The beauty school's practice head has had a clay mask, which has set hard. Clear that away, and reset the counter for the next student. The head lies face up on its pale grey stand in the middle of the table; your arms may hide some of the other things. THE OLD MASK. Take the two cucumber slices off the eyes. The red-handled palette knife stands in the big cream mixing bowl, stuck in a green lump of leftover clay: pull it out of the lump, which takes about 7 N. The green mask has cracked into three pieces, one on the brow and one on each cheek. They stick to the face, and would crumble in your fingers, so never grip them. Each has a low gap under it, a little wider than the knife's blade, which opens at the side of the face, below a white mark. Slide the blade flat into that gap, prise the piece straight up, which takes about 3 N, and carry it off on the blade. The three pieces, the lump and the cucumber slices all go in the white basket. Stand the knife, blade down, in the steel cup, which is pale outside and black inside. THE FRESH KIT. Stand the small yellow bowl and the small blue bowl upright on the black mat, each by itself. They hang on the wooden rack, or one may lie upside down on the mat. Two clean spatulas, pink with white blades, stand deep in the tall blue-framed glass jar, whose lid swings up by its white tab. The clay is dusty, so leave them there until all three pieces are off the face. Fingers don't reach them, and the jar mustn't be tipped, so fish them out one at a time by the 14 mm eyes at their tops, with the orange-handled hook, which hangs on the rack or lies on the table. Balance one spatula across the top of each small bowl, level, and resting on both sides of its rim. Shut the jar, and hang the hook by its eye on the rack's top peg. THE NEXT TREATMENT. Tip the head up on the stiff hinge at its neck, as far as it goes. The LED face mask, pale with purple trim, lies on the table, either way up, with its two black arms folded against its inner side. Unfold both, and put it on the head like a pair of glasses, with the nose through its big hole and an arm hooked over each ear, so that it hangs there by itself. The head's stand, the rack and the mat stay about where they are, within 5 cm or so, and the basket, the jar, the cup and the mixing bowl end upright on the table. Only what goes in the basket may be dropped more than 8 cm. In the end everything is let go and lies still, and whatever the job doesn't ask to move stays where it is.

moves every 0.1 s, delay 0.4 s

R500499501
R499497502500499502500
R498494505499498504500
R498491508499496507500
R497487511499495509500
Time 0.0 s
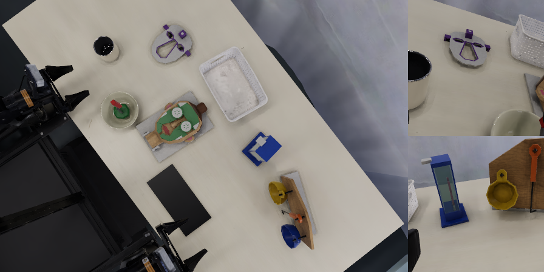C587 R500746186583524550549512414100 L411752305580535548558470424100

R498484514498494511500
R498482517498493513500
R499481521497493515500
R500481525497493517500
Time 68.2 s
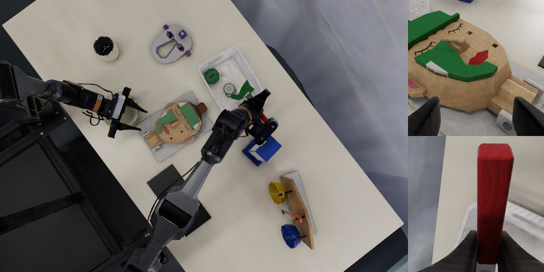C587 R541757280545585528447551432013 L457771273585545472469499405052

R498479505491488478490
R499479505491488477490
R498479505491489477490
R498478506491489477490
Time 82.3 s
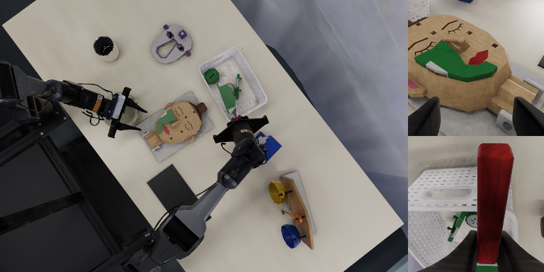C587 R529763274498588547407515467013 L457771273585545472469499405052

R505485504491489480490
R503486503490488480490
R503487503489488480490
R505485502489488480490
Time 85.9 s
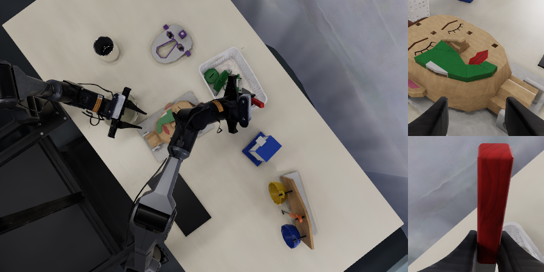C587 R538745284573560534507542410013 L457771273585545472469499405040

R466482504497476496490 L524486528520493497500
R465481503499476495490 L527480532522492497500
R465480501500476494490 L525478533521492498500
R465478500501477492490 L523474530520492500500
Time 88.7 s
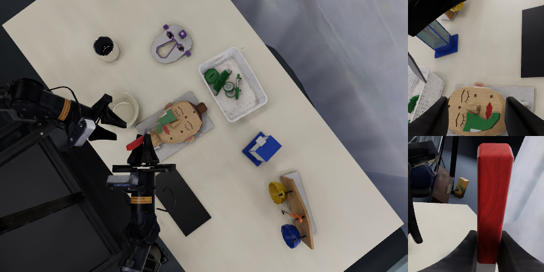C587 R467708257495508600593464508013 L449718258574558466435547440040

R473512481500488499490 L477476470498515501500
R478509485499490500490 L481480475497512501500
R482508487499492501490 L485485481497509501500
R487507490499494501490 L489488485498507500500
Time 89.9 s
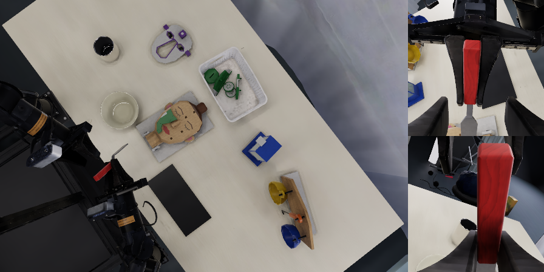C587 R447717243466511593582455535013 L436706242560559445420545461040

L496494494
L497494495
R501498501 L497495496
R501498502 L498496497
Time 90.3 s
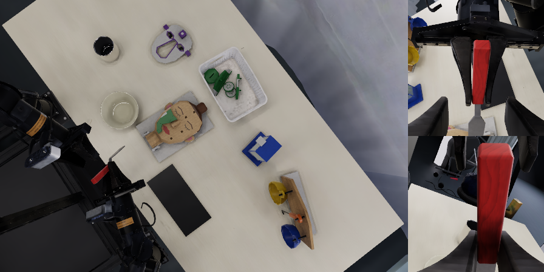C587 R445718242463511592581455538013 L436705241559559445419545462040

R500498501 L499498498
hold
R501499502
R501499501
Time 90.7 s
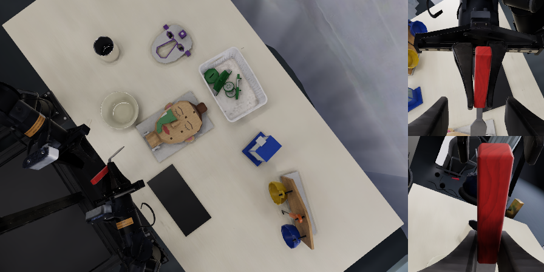C587 R444718241463511592581455538013 L435704240558558443419545462040

hold
hold
hold
L506508493
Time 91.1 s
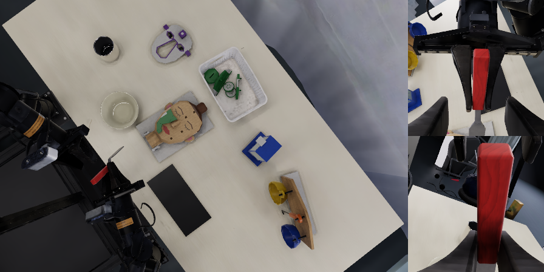C587 R445718241463510592581456538013 L435704240558558443419544462040

L511514487
L515517487
L517520491
L516519493
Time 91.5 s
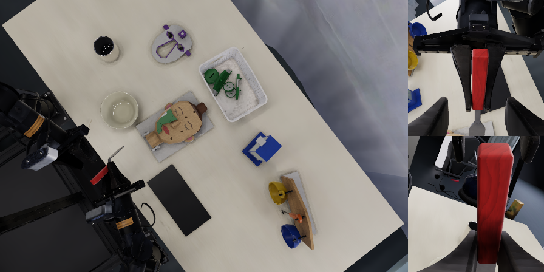C587 R445718241463510592582456538013 L435704239558558443419544462040

L514518494
L512515496
L509512499
L509512500
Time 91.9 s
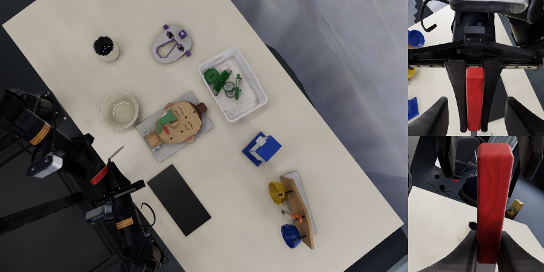C587 R445718241463510592582456538013 L438707234558557441418544462040

L509512499
L509513498
L509513498
L508512499
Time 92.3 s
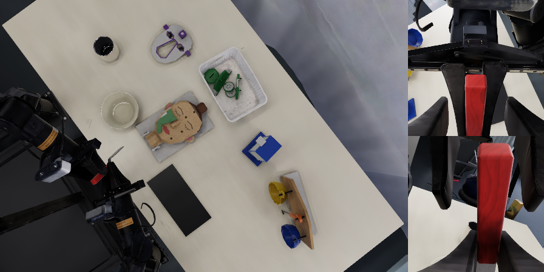C587 R445718241463510592582456538013 L440709232558556441419544462040

L507511501
L506510502
L505509502
L504508502
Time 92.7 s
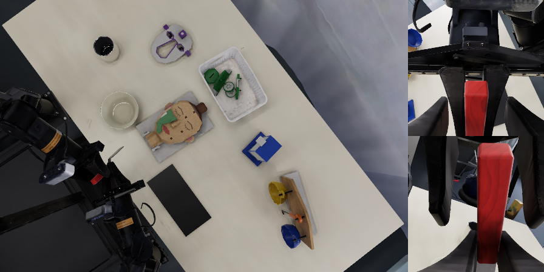C587 R445718241463510592582456538013 L441710231558557441418544462040

L504508503
L504508503
L503507503
L502504502
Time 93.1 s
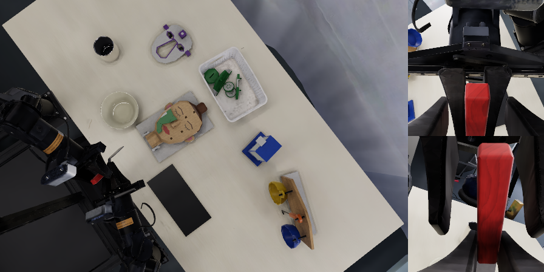C587 R445718241463510592582456538013 L442711230558557441419544462040

L501502501
hold
hold
hold
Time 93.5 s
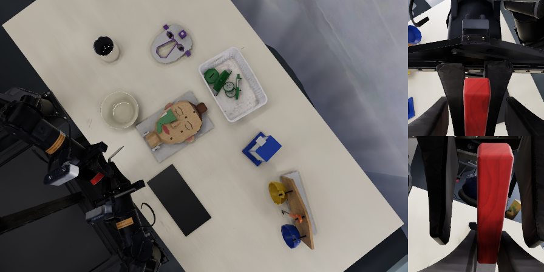C587 R445718241463510592582456538013 L443713231558558443419544462040

hold
L500500500499501500460
L500500500499501500460
L500500500500501500475
L499500499500500500487
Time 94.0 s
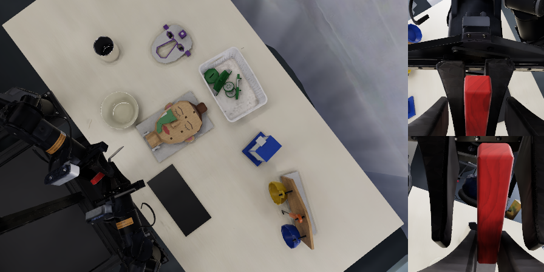C587 R445718241463510592582456538013 L443713231558558443419544462040

L499499499500500500487
L500499500500500500487
hold
hold
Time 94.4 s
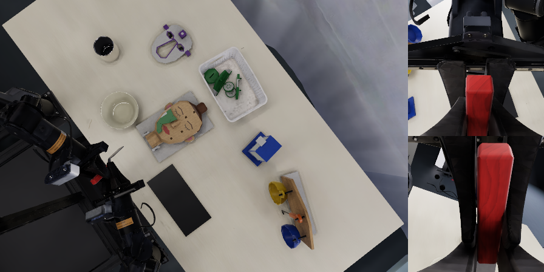C587 R445718241463510592582456538013 L443713231558558443419544462014

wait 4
R500500500500500500540
R500500500500500500540
R500500500500500500540
R500501500500500500539
R500501500500500500524
R500501500500500500510
hold
hold
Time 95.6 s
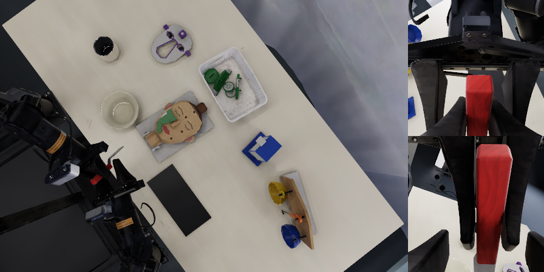C587 R445718241463510592582456538070 L443713231558558443419544462014

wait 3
R504500489
R509499479
R514506475497501502500
R514514476494501504500
R516526487490504509500 L498504507496494505490
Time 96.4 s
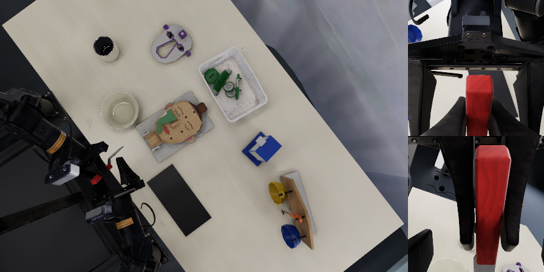C587 R445717241463509592582456537080 L443713231558558443419545462014

R516534497488506512500 L496507513493488509490
R518537504488509514500 L495510519491483512490
R521539508487510515500 L493512522491482513490
R524539509487512515500 L492513523491481514490
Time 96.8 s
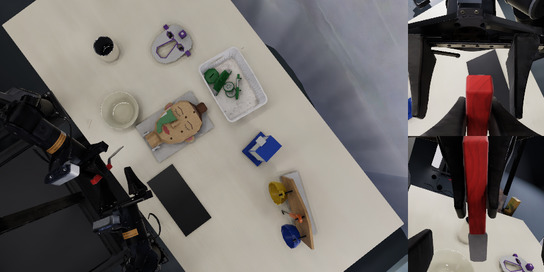C587 R451719234465511593585461536080 L443713231558558443419543461014

R525540509487512514500 L492513522491481514490
R525540509487512513500 L492513522490481514490
R525540509487512513500 L492513522490481513490
R525540509487512513500 L492513522490482513490
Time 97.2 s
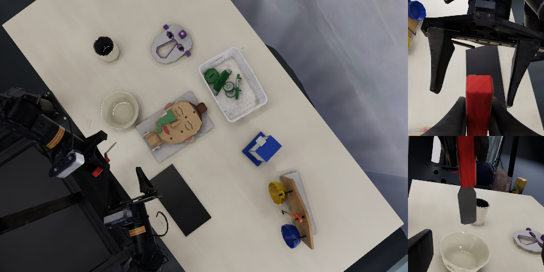C587 R455731236470517594592480533080 L442716237561561449423528442014

R524541508487511514500 L492513522491482513490
R522541507487511514500 L492512522491482514490
R522540507487510514500 L491512521490481514490
R521538507488510514500 L491513522490481514490
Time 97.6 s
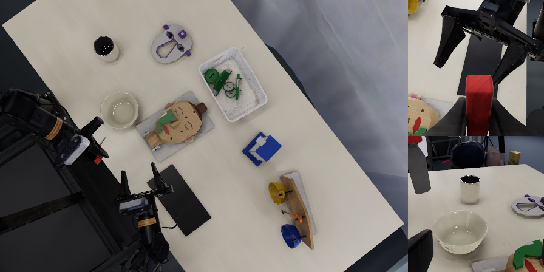C587 R463744239478526594597500523080 L441719245562565455435510424014

R521536507488510513500 L491514521491481513490
R521533509489510513500 L491514521491482513490
R522534510489510513500 L491513520490482513490
R516524506492507509500 L491513521490482513490
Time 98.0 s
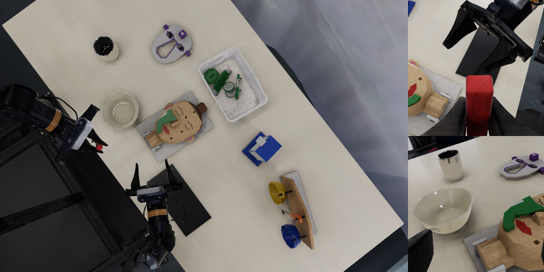C587 R470759241483538591597520510080 L440722252561570462453492412014

R510512503496504505500 L492513519489481514490
R505504500498502502500 L492514517489481513490
R503502500 L493515516489481513490
R502502499 L494516516489482513490
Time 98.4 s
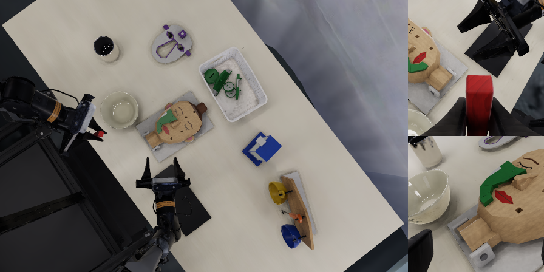C587 R475770243486546588594534498080 L438726261558575468475479405014

R502502499 L495517517488481514490
R502502499 L496518516488481514490
R501502500 L497519515488481513490
L498520515489481513490
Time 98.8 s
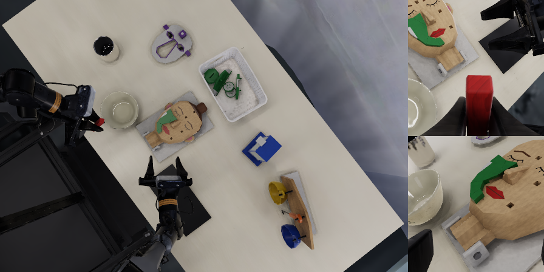C587 R476770243486546588594535496080 L437730268554579473500467405014

L498521515489481513490
L499521515489480512490
L499521515489480512490
L501522514488480512490
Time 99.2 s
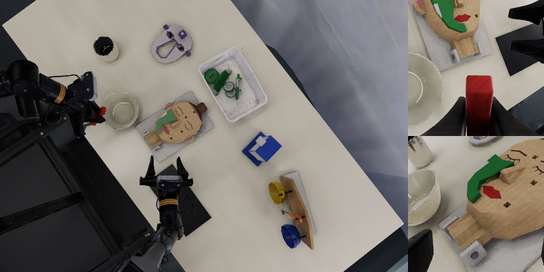C587 R477771243487547587593535495080 L436734274550583475522460411014

L502522514489480511490
L503523513489479511490
L504524514489479510490
L506524515490478510490
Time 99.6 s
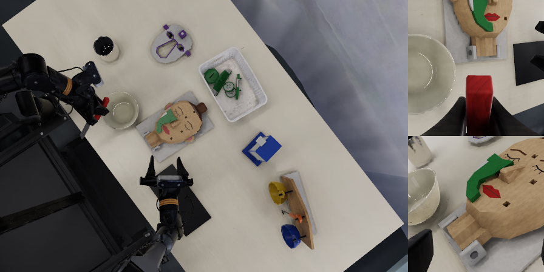C587 R477771243487547587593535495080 L436740280544587477547456423014

L507524515490478510490
L507524514490478509490
L507525514491478509490
L507525514491478509490
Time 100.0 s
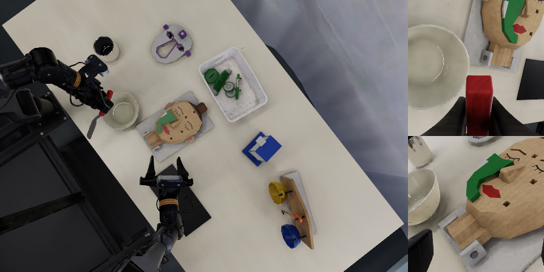C587 R477771243487547587593535495080 L437747286538590477568456442014

L507525514490478510490
L507525515490478510490
L508524515491478509490
L509522515491478508490
